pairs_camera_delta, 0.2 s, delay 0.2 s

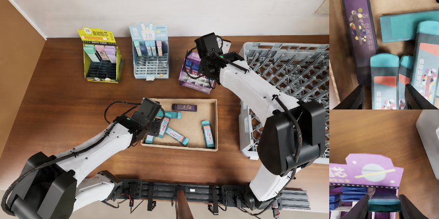R 197 -172 705, 29 -26 92, 93 31 -20, 30. L -55 61 742, 16 1 99, 97 19 -16, 38. Camera 750, -7 -37 -93

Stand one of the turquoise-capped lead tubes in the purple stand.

R: position x=+0 y=+2 z=+5 rotation rx=-0.1 ry=+0.1 rz=+0.0 grip=-10 | L: position x=+2 y=+3 z=+7 rotation rx=-0.1 ry=-1.3 rz=-0.6 grip=-1
